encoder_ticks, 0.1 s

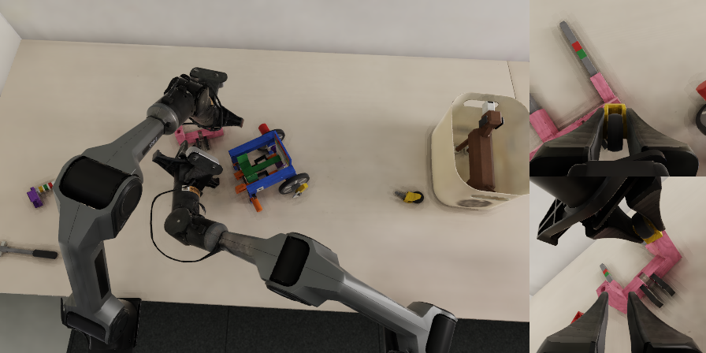R joints 69 152 -118 94 -55 -22, 380 198 72, 93 15 -32, -11 -74 -66, 16. L joints -22 121 -88 1 43 -6, 456 143 78, 33 -8 -94, -23 -97 0, 19. Camera -3 0 878, 37 2 -93, 6 -100 0
2830,3778,711,3118,1419,1801,16,1792,3419,1049,2062,2532,1979,19

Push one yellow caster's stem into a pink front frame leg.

2830,3778,711,3118,1419,1801,15,1786,3442,1063,2080,2554,1930,0
